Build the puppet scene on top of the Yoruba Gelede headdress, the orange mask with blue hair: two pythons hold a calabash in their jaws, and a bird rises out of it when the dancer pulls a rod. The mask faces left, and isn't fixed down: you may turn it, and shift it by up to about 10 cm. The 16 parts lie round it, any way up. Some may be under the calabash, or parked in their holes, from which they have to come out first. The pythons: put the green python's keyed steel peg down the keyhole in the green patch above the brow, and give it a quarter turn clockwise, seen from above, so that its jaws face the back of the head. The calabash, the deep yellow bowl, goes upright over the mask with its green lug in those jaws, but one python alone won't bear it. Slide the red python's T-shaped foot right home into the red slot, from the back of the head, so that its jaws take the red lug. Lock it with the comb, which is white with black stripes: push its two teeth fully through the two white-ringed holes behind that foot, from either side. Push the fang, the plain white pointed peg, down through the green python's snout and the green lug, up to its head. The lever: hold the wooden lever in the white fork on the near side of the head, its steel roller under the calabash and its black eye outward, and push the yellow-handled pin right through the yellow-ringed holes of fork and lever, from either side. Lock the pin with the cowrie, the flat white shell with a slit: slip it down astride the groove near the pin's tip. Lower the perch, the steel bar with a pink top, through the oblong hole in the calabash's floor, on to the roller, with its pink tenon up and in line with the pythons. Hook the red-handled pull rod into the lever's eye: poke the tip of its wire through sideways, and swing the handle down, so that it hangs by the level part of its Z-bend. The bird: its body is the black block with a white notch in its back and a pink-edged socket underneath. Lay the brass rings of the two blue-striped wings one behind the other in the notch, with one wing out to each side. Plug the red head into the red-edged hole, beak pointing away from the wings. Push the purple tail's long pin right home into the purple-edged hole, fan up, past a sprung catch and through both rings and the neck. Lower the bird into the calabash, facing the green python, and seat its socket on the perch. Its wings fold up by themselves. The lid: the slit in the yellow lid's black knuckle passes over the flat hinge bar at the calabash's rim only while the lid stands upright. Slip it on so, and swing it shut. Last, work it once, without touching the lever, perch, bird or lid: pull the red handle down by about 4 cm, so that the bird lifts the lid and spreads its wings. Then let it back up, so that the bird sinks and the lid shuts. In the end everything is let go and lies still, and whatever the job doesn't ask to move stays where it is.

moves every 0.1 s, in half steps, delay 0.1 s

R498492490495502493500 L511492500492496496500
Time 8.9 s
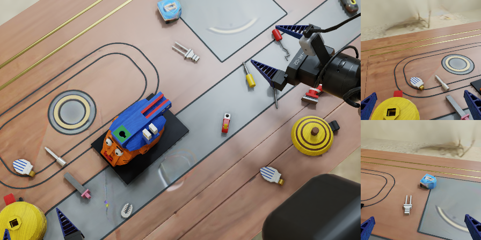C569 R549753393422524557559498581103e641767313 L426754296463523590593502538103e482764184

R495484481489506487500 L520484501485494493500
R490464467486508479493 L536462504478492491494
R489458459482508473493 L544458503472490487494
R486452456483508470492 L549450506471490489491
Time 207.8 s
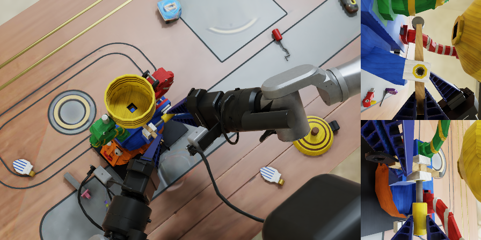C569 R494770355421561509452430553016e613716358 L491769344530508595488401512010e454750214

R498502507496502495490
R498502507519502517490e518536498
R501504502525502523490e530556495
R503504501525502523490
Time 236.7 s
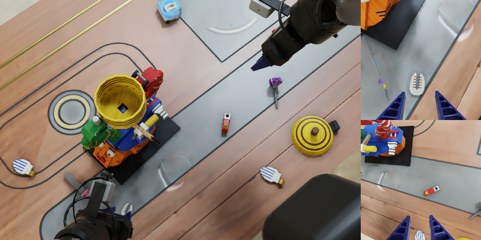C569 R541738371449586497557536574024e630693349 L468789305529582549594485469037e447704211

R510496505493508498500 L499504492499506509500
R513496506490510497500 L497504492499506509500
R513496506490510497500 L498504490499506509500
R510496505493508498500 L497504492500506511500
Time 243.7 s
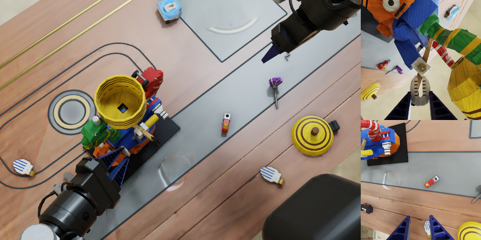C569 R546736373450586494567543561023e630693349 L472764333544543579456434561023e446710217

L517494513499494492490
L516494514497494491490
L517494513497494491490
L514492514500494494490
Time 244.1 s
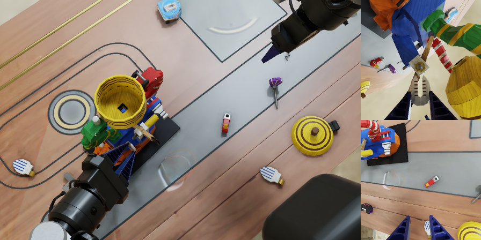C569 R546736373450586494567543561023e630693349 L475764336542543580449438560023e446711218

L516494514500494494490
L516494514499494492490
L515494512499496492490
L510494509
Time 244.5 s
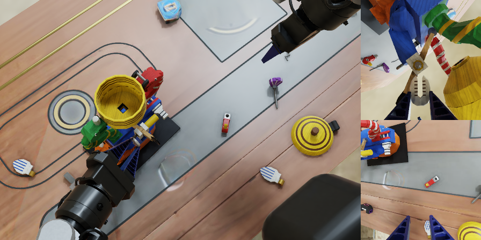C569 R546736373450586494567543561023e630693349 L477763338541541582443442558023e446711219

L506496504e501488508
L503496503e500488506
hold
L499496503
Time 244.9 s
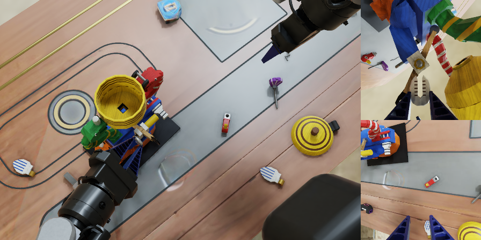C569 R546736373450586494567543561023e630693349 L479763338541541582442443558023e446710220

L499496503
L499496503
L499496503
L499496503
L501496502
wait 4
L501500502
L501502504
L502506506
L503508508
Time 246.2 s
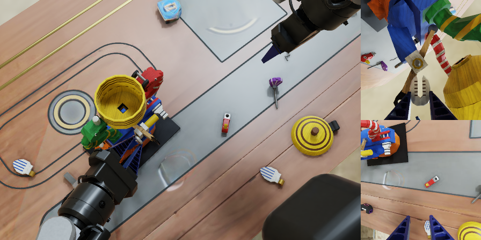C569 R546736373450586494567543561023e630693349 L479763339541541582442442558023e446710221

L502510506499502498490
L500510506
L501508508
L503506508
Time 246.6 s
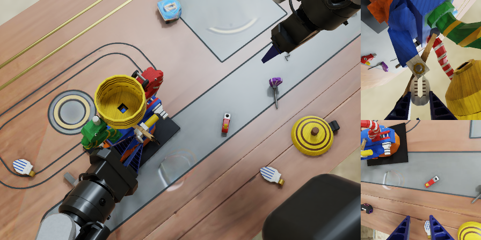C569 R546736373450586494567543561023e630693349 L479765340542541581442443558023e445711222

L503506508
L500506506
L498508505
L496510506
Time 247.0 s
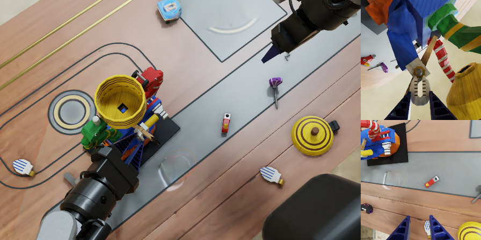C569 R546736373450586494567543561023e630693349 L479765341542541581442443558023e445712224

L496510506
L497510503
L497510503
L496510506
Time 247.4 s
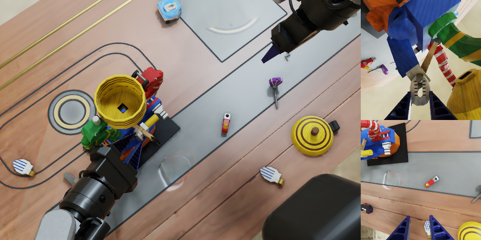C569 R546736373450586494567543561023e630693349 L478767342542541581442443558023e445713225

L497506503
hold
hold
hold
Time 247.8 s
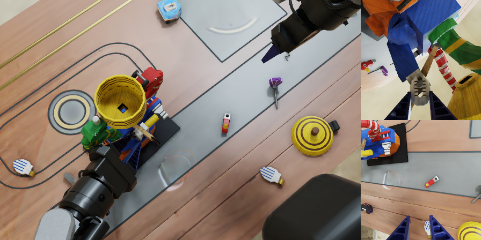C569 R546736373450586494567543561023e630693349 L478768343542541581442443558023e445714225

L499504503
L497506503
L498504501
hold
L500500500502500499514
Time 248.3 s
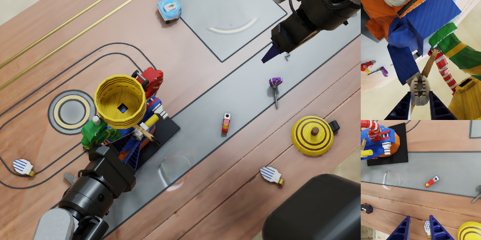C569 R546736373450586494567543561023e630693349 L477769343542541581442443558023e445715226

L500500500502500499507
L500500500500500500505
hold
hold
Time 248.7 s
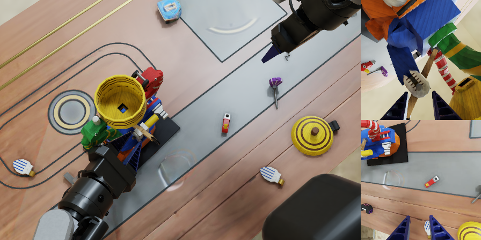C569 R546736373450586494567543561023e630693349 L477769343542540581442442558030e445715225

hold
hold
L497496492
L492492484
L493494486
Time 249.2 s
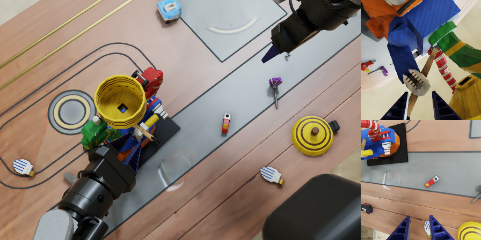C569 R546736373450586494567543561023e630693349 L477768342542540581443442558030e445715225

L494496489
L495494487
L491492486
L493494488
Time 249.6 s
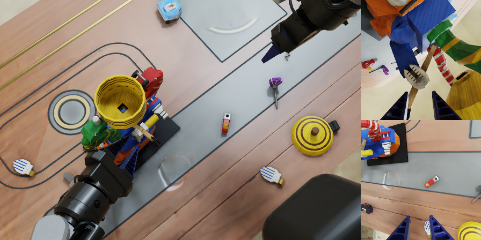C569 R546736373450586494567543561023e630693349 L476767339542540581443442558030e445713222

L493494488
L495494487
L497496491
L499498496
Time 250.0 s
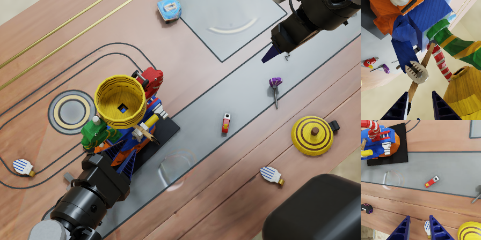C569 R546736373450586494567543561023e630693349 L475766337542540581443442558030e445712220

hold
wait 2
L481494482502496506500
L463490462504494511500
L453490451503494514500
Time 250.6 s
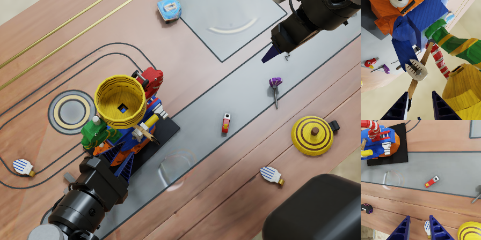C569 R546736373450586494567543561023e630693349 L472765335540540582444440557030e446711217

L454490449503494514500
L451488447504494518500
L473494467502496510500
L473492467503496509500
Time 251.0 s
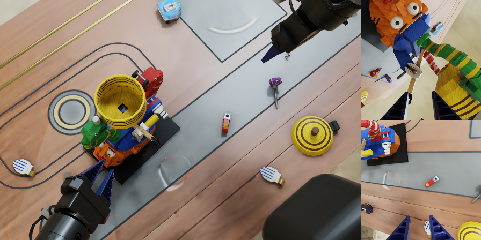C569 R546736373450586494567543561023e630693349 L462763325532542585448433553030e448706206

L463490456505494513500
L446490445504492516500
L473494467501496508500
L469494469502496510500
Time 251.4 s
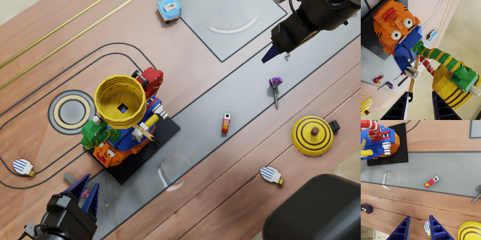C569 R546736373450586494567543561023e630693349 L455761317525542587453427549030e451702198

L461490457503496514500
L450490450504492516500
L469494467502494510500
L480496473500496506500
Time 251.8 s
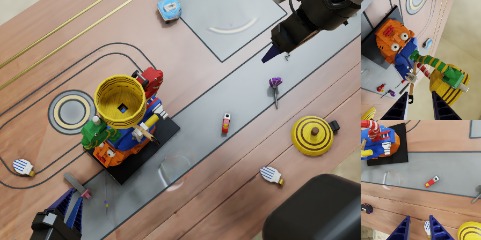C569 R546736373450586494567543561023e630693349 L447759309517542589458422546030e454698193

L478494474503498508500
L475498473503496508500
L479500478500496506500
L485500482
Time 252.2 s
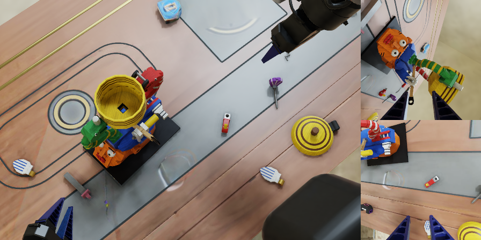C569 R546736373450586494567543561023e630693349 L442757304513542590461419543030e456696190

L489500487501500504500
L486502486499498504500
L489500487499498503500
L489500487501498504500
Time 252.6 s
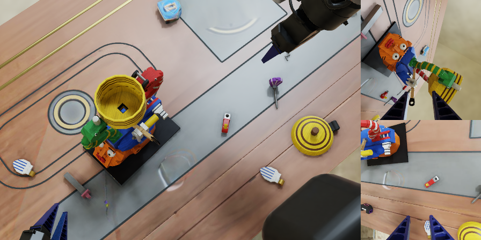C569 R546736373450586494567543561023e630693349 L440757301511542590463417543030e457695189

L489500487
L492502490
L496502495
hold
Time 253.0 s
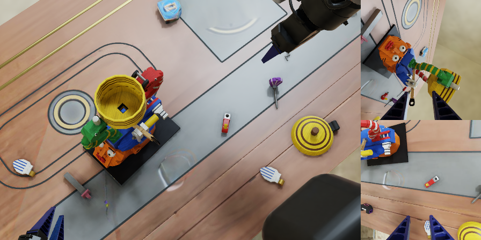C569 R546736373450586494567543561023e630693349 L439756300510541591464416542030e458694188

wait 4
L491484493
L483466487
L467440480
L464426477
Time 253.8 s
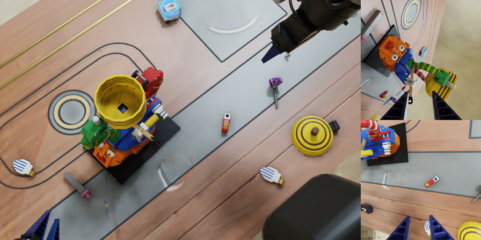C569 R546736373450586494567543561023e630693349 L436753297510542590463417542030e460692187

L458418473
L461420474
L458420473
L458420473
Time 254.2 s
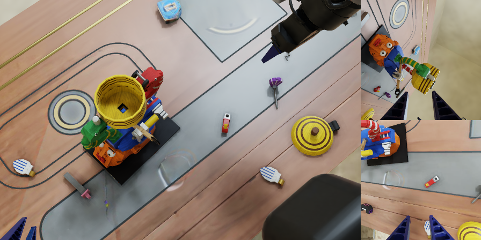C569 R546736373450586494567543561023e630693349 L429737291511542590463417542030e463688184

L473450484
L490480497
hold
hold
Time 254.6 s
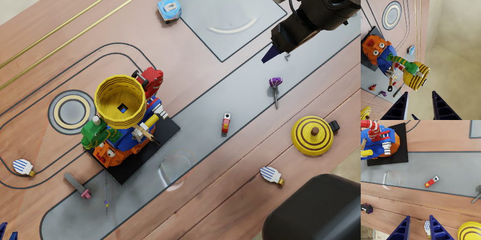C569 R546736373450586494567543561023e630693349 L424729288510541591464417542030e464687184

L501498504501500502500e500500500
L503498508501502504500e498500501
L505500513502504506500e497502503
L507502521505504507500e494504506
L510502526505506509500e490506508
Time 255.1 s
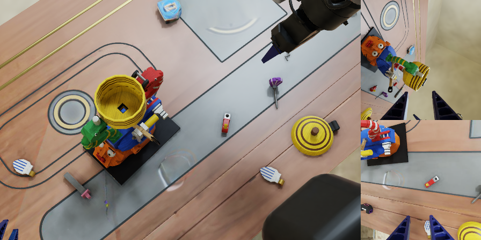C569 R546736373450586494567543561023e630693349 L425729290510540591467415541030e463687184

L513502531506508511500e489508510
L516502537509508514500e487510511
L518502543511510513500e486512514
L521502546512510515500e482516515
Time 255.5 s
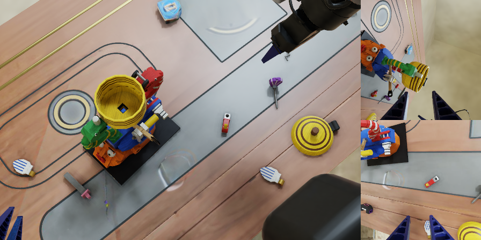C569 R546736373450586494567543561023e630693349 L427729296511536593477410538030e461689186

L520502548512510517500e482516515
L525500551513510519500e483518517
L525500552515510518500e483520517
L527500552516510520500e481522518
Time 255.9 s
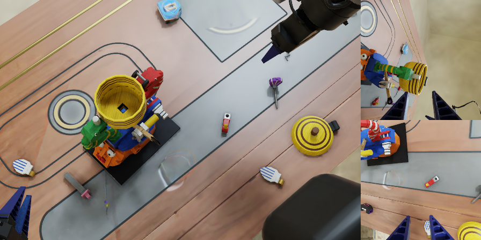C569 R546736373450586494567543561023e630693349 L431729306513529595492405530030e458693189

L527498552516508522500e483524517
L529498551516506522500e483528517
L531500550518506521500e483534517
L530500549518506521500e483538517
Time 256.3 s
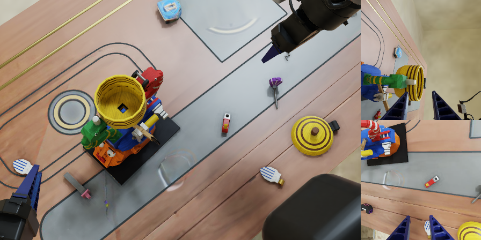C569 R546736373450586494567543561023e630693349 L436729317514520597510402519030e454697193

L527500545516502522500e484540514
L525496544516500522500e486540514
L523496541516500522500e488542513
L522496537516498522500e490544512
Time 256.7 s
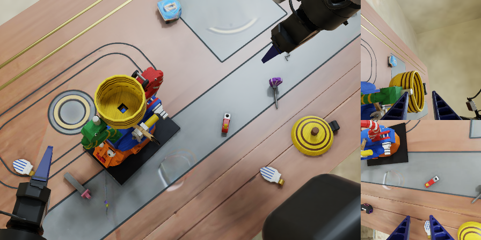C569 R546736373450586494567543561023e630693349 L440728326512510599528404506030e451705196

L518496532516496522500e491546510
L515498529515494522500e495548508
L511498524512492521500e496550506
L509498518510490522500e499550504
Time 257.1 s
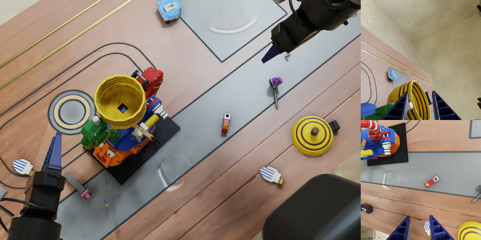C569 R546736373450586494567543561023e630693349 L443728332508501600544410498030e450715198

L503500514508490523500e503552501
L501502508508488523500e504552501
L495502504506486523500e508552497
L493504498504488522500e509546497
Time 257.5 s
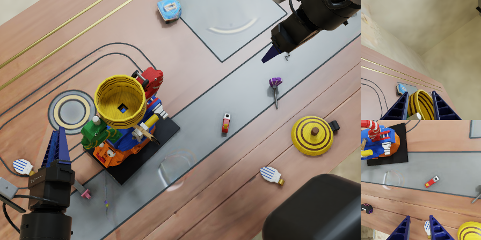C569 R546736373450586494567543561023e630693349 L443728335499496600560420498030e450726198

L490504495502486523500e513546495
L486510490497486522500e517554494
L486512486497486520500e520554491
L480514480494486524500e524556489
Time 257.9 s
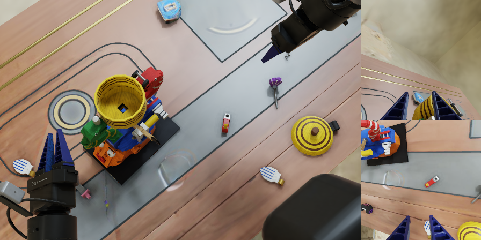C569 R546736373450586494567543561023e630693349 L440730333490496599573431504030e453735197

L480518475493486522500e525552487
L479516471493488522500e527546486
L480522469490488520500e529544485
L479522465490488519500e531542485
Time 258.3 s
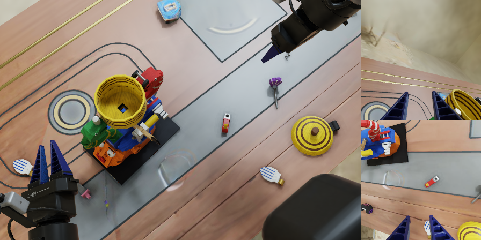C569 R546736373450586494567543561023e630693349 L436734328481499598583446515030e458745194

L480522463489490521500e532538484
L479524461488490519500e532536484
L481524458487492517500e532534484
L484526457485492518500e534532483
